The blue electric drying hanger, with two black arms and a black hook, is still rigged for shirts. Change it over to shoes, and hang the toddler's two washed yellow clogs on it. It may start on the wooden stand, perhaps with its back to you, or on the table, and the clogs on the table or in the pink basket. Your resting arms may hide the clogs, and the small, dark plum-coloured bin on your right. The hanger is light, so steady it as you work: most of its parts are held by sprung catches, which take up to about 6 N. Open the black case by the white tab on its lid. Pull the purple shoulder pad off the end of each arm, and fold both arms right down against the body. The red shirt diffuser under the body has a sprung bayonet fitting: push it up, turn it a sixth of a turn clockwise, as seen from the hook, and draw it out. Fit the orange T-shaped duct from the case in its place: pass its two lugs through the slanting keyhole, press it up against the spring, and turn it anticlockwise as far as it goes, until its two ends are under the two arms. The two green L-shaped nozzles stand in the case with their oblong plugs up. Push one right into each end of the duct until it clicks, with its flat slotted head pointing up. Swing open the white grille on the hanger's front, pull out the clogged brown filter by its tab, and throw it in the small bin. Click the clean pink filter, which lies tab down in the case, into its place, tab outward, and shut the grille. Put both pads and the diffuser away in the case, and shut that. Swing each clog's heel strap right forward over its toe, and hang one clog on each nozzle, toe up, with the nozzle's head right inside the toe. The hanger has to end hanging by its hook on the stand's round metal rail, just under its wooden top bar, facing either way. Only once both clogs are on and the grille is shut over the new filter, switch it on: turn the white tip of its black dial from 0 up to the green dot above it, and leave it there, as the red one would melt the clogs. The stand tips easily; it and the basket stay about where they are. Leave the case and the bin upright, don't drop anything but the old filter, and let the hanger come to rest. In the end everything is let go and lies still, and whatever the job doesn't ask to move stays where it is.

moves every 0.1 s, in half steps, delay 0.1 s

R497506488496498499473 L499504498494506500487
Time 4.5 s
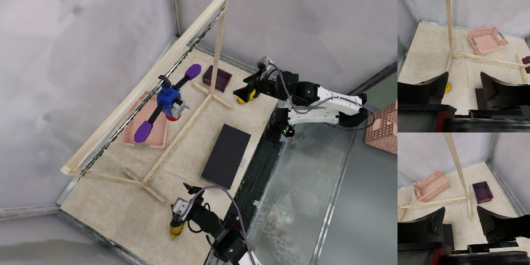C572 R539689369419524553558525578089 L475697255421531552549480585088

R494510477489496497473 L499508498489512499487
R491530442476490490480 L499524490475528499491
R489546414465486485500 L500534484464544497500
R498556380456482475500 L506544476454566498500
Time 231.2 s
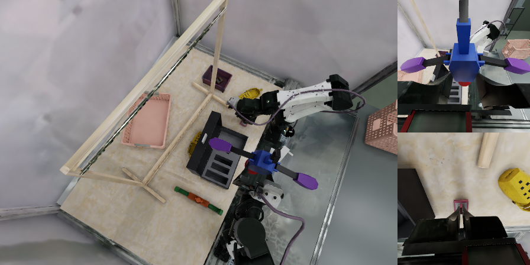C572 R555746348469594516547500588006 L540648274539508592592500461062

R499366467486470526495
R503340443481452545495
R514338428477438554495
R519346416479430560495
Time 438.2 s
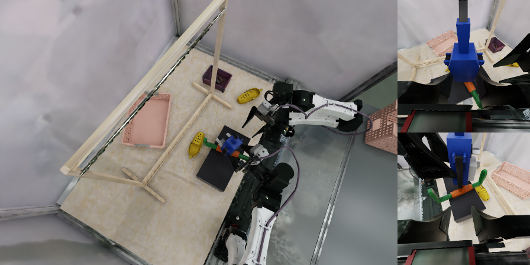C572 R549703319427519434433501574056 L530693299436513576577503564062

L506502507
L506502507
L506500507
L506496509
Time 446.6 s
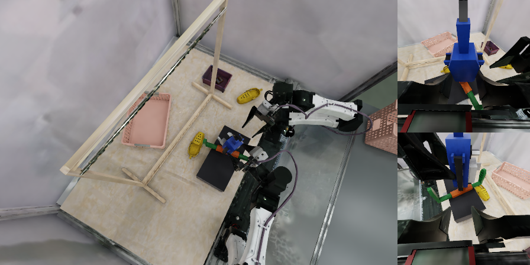C572 R549703319427519434433501574056 L531694300439510578578496562062

L496494495
L496496495
L496494495
L496496495
L496494495
L499496496
L497496497
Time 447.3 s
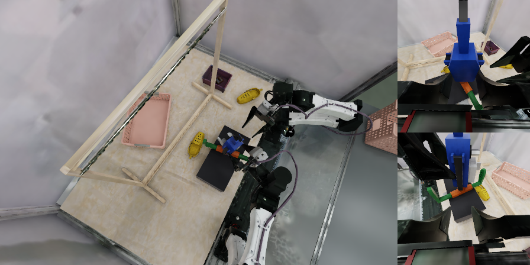C572 R549703319427519434433501574056 L531694299439510578579496562062

L497494497
L497496497
L497496497
L497496497
L499494496
L499496496
L496492495
L496488495501498498490
L494484493
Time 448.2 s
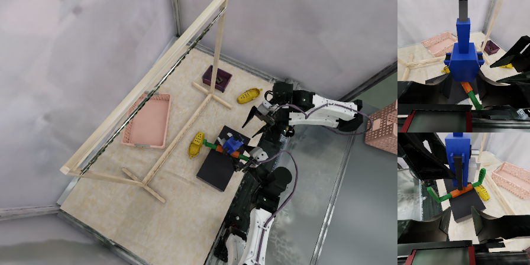C572 R549703319427519434433501574056 L531694299439510578579497562062

L494480493505498496490
L495478495507498496490
L495476497509498495490
L495476497509498495490
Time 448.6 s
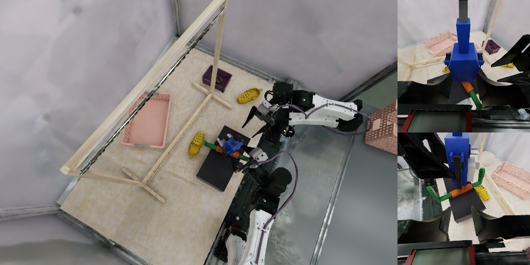C572 R549703319427519434433501574056 L530694298439511578579498562062

L496478499507498496490
L496480499507498496490
L496482499507498496490
L496480499507498496490
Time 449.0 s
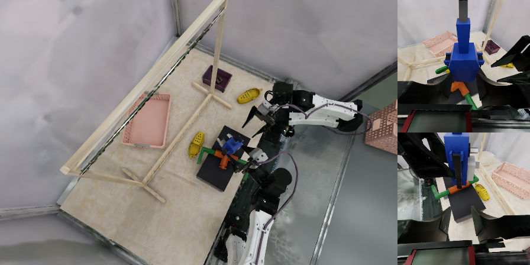C572 R549703319427519434433501574056 L530693298439510579579498562062

L496480499507498496490
L496480499507498496490
L496480499507498496490
L496480501509496495490
L496482501507496496490
L496482501507496496490
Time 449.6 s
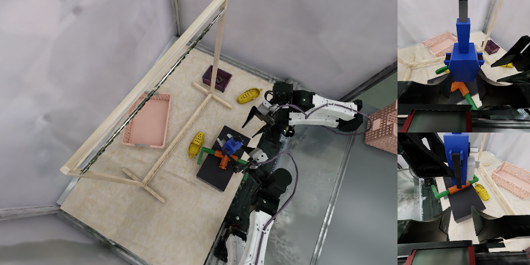C572 R549703319427519434433501574056 L530693298439510579579497561062

L496482501507496496490
L496482501507496496490
L496482501507496496490
L496482501507496496490
L496482501507498496490
L496484501507498496490
L496484501506498498490
L498484501506498498490
L498484501506498498490
L498484501506498498490
L498484501506498498490
L498484501506498498490
L499486502506498498490
L499486502506498498490
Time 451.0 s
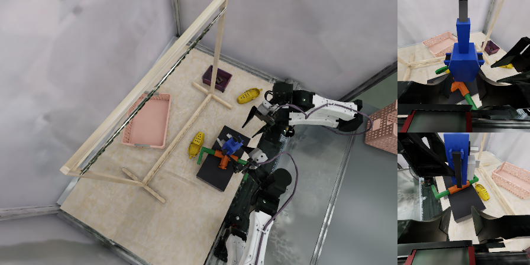C572 R549703319427519434433501574056 L530693298439510579579496562062

L499488502
L498490501
L498492501
L498492501
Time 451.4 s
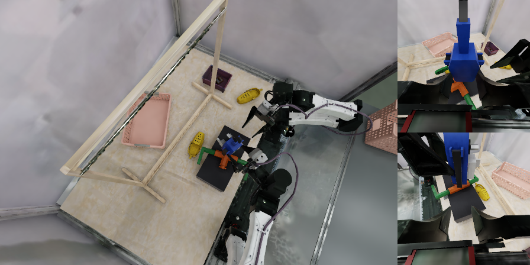C572 R549703319427519434433501574056 L530692298439509579578495562062

L498492501
L498492501
L498492501
L498492501
L498494501
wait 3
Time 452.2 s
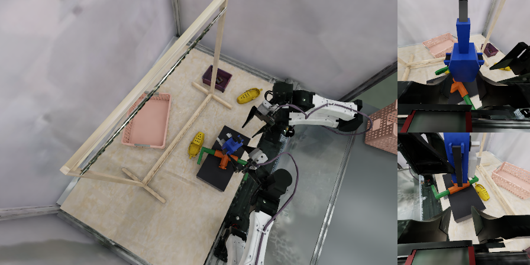C572 R549703319427519434433501574056 L530691298438509578578493562062

hold
R495496497504500499500 L492502492499500498490
R490490494505500496500 L481502484
R481490482513496486500 L457496462503496495490
R474494472520492476500 L437498445504496493490
R464502460532490466500 L411510425504492491490
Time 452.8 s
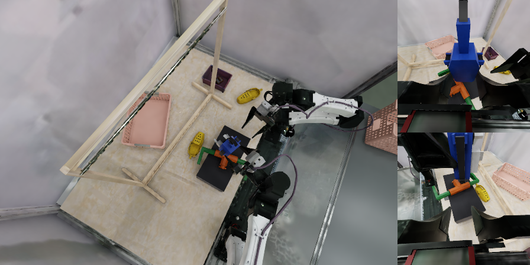C572 R548701317430522432431501572056 L525686295436506576576488564062

R457510456542490464500 L396524414500488492490
R453516451551490465500 L390534414498484492490
R451518451556490470500 L393540417494482493490
R453524451561488473500 L397536425490480494490
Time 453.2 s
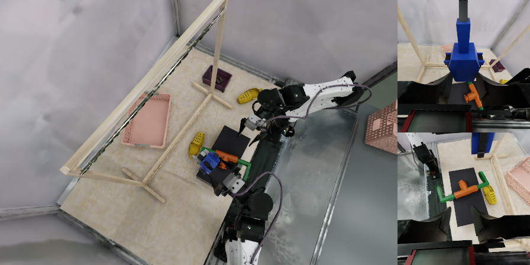C572 R541700306445545430423503563056 L504679278424501566563476573062

R458524451562486477500 L398528430488478495490
R460528453563484479500 L398528437484474494490
R463532456563482479500 L397524441484474494490
R468540465564480476500 L400514446483474492490
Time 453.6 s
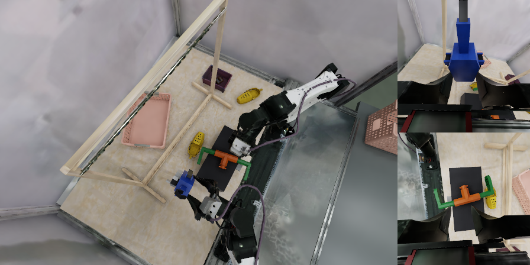C572 R532702293461571442415497553056 L481678259409501541540474588062

R472542472562478475500 L405500447488476493490
R478544487559476472500 L421494459490482492490
R487544499556476470500 L434498470490488494490
R496540516550478470500 L456504491490498494490
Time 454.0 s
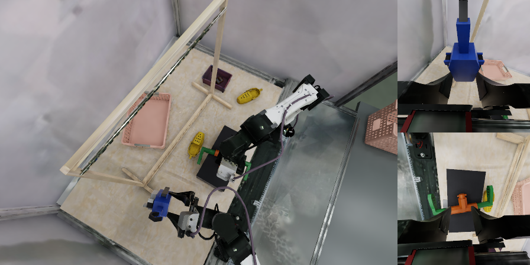C572 R523707285476587458410495543056 L466676245402504519518476596062

R505534526544480471500 L472508505492504494490
R517526531535484476500 L486508518495510495490
R521516530526486481500 L494508524496514495490
R524510527519490487500 L499508525497514497490
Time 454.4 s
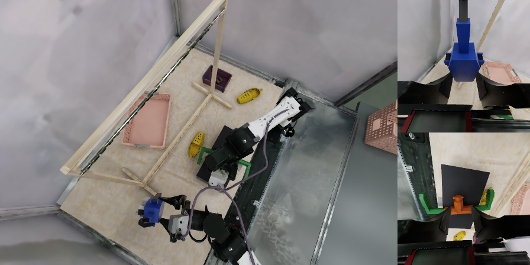C572 R521711285488595470407499536056 L462676243401506516514479597062

R520506521514494490500 L501506525499512498490
R517506516511494493500 L501506525499512498490
R514506513509496495500 L500506523499512498490
R513506509509496495500 L500508523499510498490
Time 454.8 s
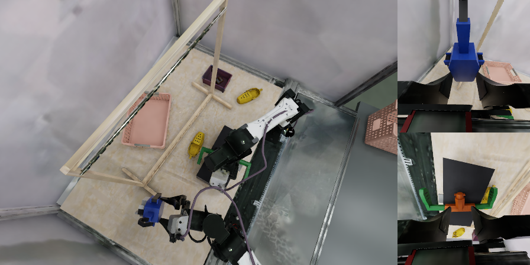C572 R522711287490595472406501534056 L462676243402507516514479597062

R516506506507496494500 L502510522499510498490
R514506506507498494500 L501510520499510498490
R512506507507498494500 L501510520499510498490
R512506507507498494500 L501510520499510498490
R514506506507498494500 L501510520499510498490
R512506507507498494500 L499510521499510498490
R512506507507498494500 L501510520499508498490
R512506507507498494500 L500510516499506498490
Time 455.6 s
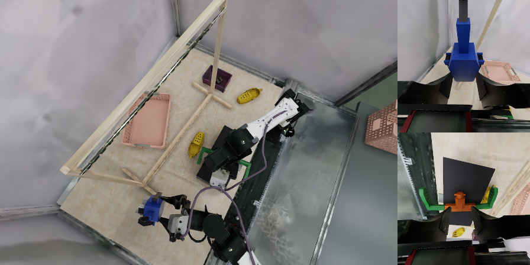C572 R523711287491596472406501534056 L462676244402507518516479596062

R514506506507498494500 L500510515
R512506507507498494500 L497510513
R510506508505498496500 L497510511
R508504506505498496500 L497510511
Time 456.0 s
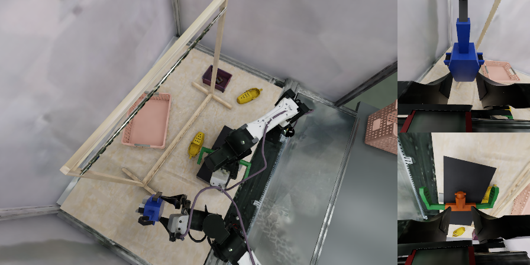C572 R523711287492596473406501534056 L462676244402507518516479596062

R508504506 L499508511
R508504506 L499508513
R508504506 L499508513
R508504506 L499508511
R508504506 L499508511
R505504505 L499508511
R505504503 L499508511
R502504501 L499508511
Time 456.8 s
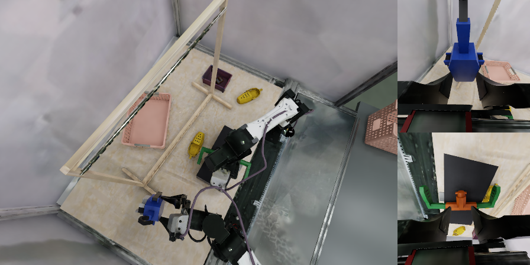C572 R524712288493596474406502534056 L462677244402507518516479596062

L499508511
L499506511
L500504508
L500502508
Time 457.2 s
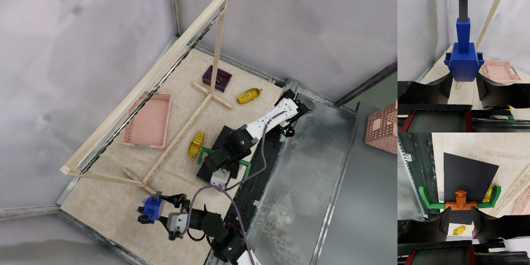C572 R524712288493596474406502534056 L462677245402508518516480597062

L502502506
L502502506
L502502506
L502502506
L502502506
L502502506
L501502504
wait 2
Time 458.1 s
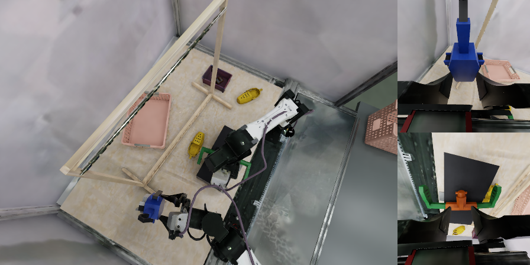C572 R524712288493596475406502533056 L462677245402508519518480596062

hold
R499506498506502500500
R497514497510502499500
R499528496520504497500
R502534499524504496500
R503534503524506496500
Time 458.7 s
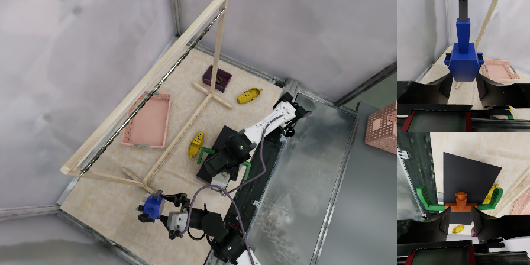C572 R524716286495598482405501531056 L462678245402508519518480596062

R504520507518508497500
R500512508512508499500
R498508507510508499500
R499512504510508499500
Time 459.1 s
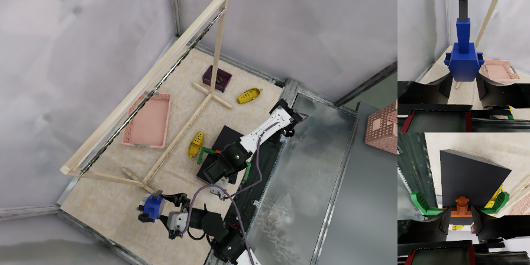C572 R524719286496599488405500532056 L462678245402508519518480596062

R501516504510506499500
R503512503508506498500
R501510504508506498500
R502512506508506498500
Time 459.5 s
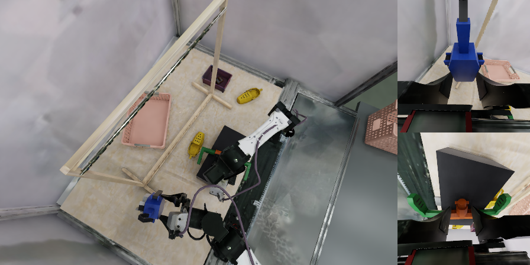C572 R524721286497600492405500532056 L462678245402508519518479596062

R501508504506506498500
R503504503504506499500
R503498503502506499500
R503498503502506499500
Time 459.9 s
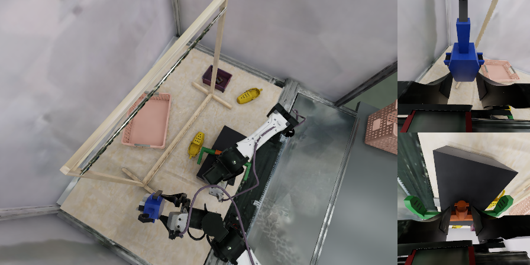C572 R524723287498600494405500532056 L462678245402507519518479596062

R503498503
R503500503
R503500503
R503500503
R503500503
R503500503
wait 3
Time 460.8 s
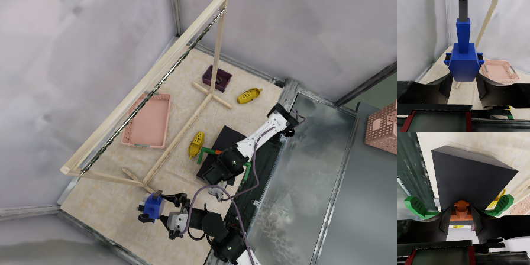C572 R524723287497600495406499534056 L462678245402507519518479596062

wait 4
R500504500499498498500
R501508502
R501508502
R501508502
R500508500
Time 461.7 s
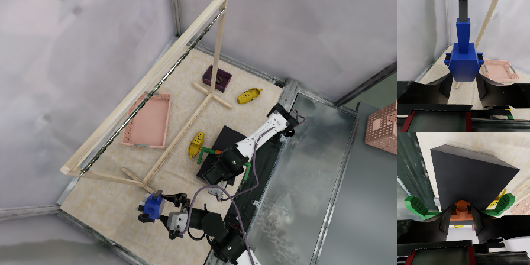C572 R524723287498600495406500535056 L462678245402507519518479596062

R500506500
R498504501498498499460
R498504499498498499460
R498504499498498499460
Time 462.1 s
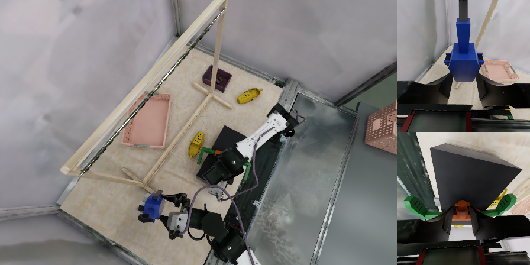C572 R524723287498600496406500535038 L462678245402507519518479596062

R499504498498498499471
R499504498498498499471
R499504498498498499471
R498500499
R498496499498500501490
R499496498
R499496496
R499496498
R498496499
R498496499
R498496499
R498496499
R498496499
R498496499
R499496498
R499496496
R499496496
R499496498
R497476497491498505490
R493456496484498509490
R498442501470498512490
R501428504457498516490
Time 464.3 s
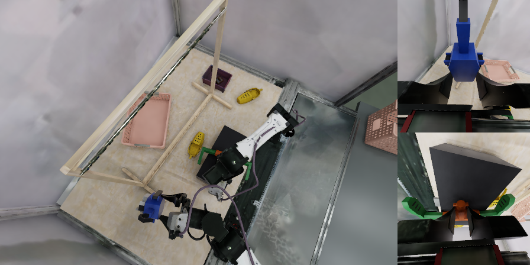C572 R524723287499600495406501534030 L462678245402507519518479596062

R503418510438500525490
R499412511428500532490
R492422502419500539490
R483430490416496542490
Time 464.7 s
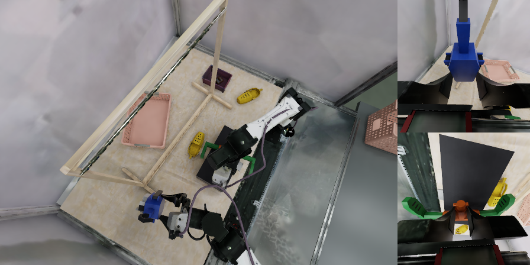C572 R528716293493596474407503537030 L462678245402507519518479596062

R478442481414496542490
R475446476412496543490
R472444474411494545490
R472436474410494549490
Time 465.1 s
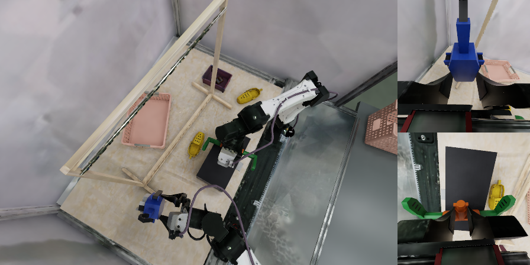C572 R530714297479578442409506541030 L462678245402507519518479596062

R472430472414492550490
R474428474417492552490
R474426474424490550490
R478428479430490546490
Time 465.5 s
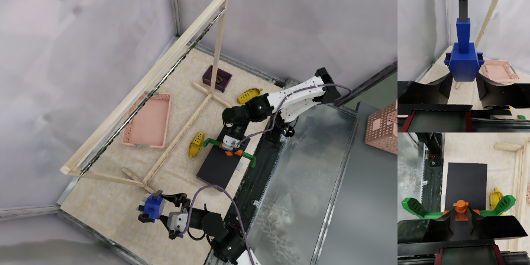C572 R529714299468555423410508543030 L462678245402507519518479596062

R480428481437490544490
R486434485443490540490
R491442488452490536490
R494450491457490532490
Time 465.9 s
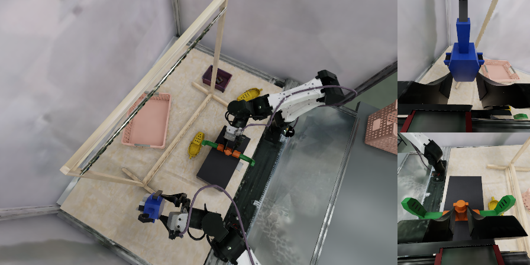C572 R527712298461527412410508542030 L462678245402507519518479596062

R496454493463492531490
R499458496465492530490
R498462499468494527490
R498464501472494526490
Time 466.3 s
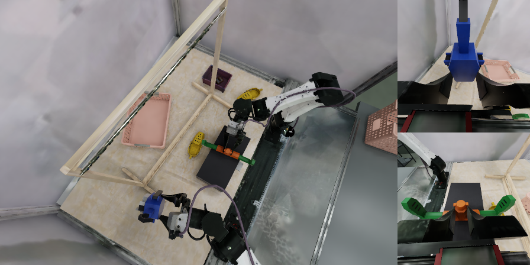C572 R527712299460512409409508541030 L462678245402507519518479596062

R500464500477496523490
R502466499483496521490
R504466499488496518490
R502468499492496517490
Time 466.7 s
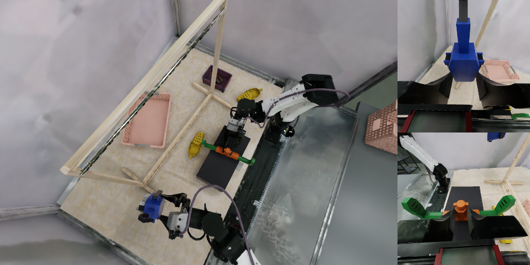C572 R527711298461502408409509539030 L462678245402507519518479596062

R501470502496498518490
R501474502498498515490
R497474503498500515490
R495470504498500517490
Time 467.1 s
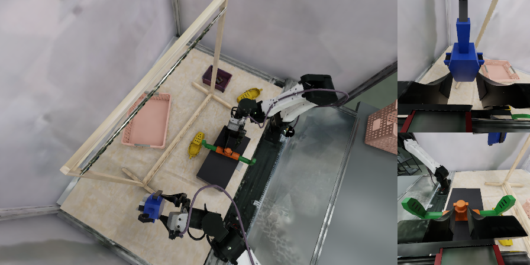C572 R527710298461500408408508539030 L462678245402507519518479596062

R495470504498500517490
R494470502498500517490
R495470504498500517490
R495470504498500517490
R495470504498500517490
R494470502498500517490
R494472502498500517490
R494472502498500515490
R495474504498500515490
R497474503498500515490
R496476501497500513490
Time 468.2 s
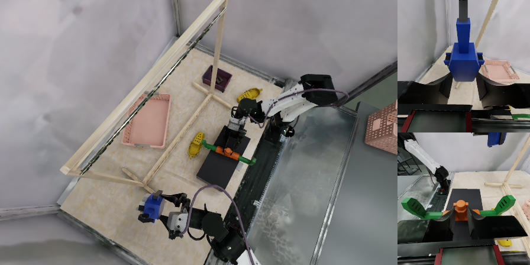C572 R527710298461499408408507539030 L462678245402507519518479596062

R496476501499500513490
R496478501499500511490
R496478501499500511490
R496480501499500511490
R496478501499500511490
R496480501499500511490
R496480501499500511490
R496478501499500511490
R496480501499500511490
R496480501499500511490
R496480501499500511490
R496480501499502511490
R494482502499502511490
R496490501498502509490
R500498500498502509490
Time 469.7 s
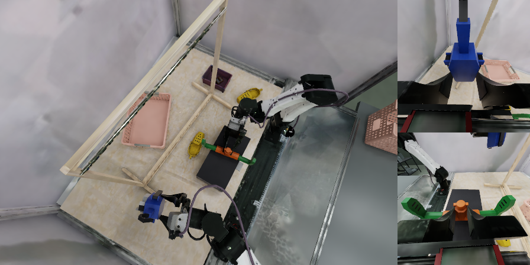C572 R527709298461499408408506539030 L462678245402507519518479596062

R500504500498502509490
R500514500498502507490
R500518500
R502516499
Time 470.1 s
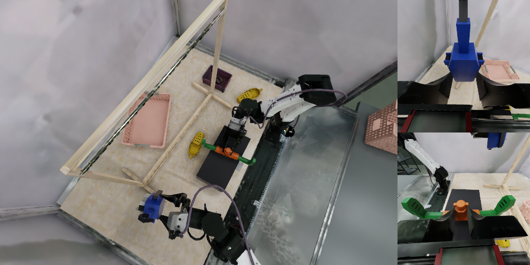C572 R527711298461498408408505539030 L462678245402507519518479596062

R502508499498502507490
R502504499498502507490
R502504499
R500504500
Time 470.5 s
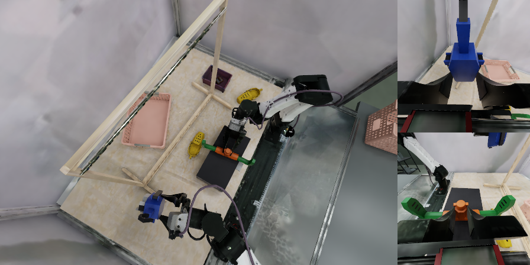C572 R527712298461497408408503539030 L462678245402507519518479596062

R500504500
R502504499
R502504499
R502504499
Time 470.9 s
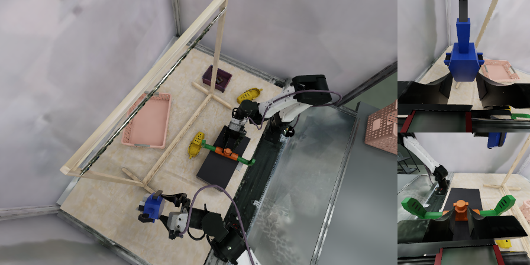C572 R527712298461496408408503539030 L462678245402507519518479596062

R500500500501502502490
R500498500
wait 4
R500498500501500502535
R499498502499502502535
R499498502501502502533
hold
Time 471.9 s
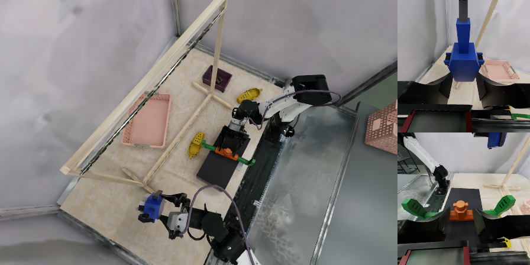C572 R527712298461496408408502539064 L462678245402507519518479596062

hold
hold
hold
hold
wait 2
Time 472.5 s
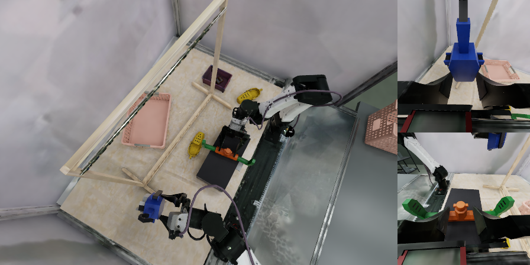C572 R527712298461496408408501539064 L462678245402507519518479596062

hold
R502500499 L510496508502504499490
R506496498498500501500 L521494515502508499490
R510478499498500509500 L550496540501520498490
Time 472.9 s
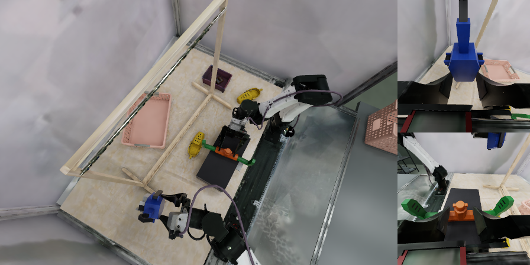C572 R527712299461496408408501539064 L462678246402507520518479596062

R513460501498500517500 L574498559501528496490
R520448511498500521500 L602500578498538494490
R524446520498498521500 L614502583494542493490
R529468538498500509500 L620498581491540496490
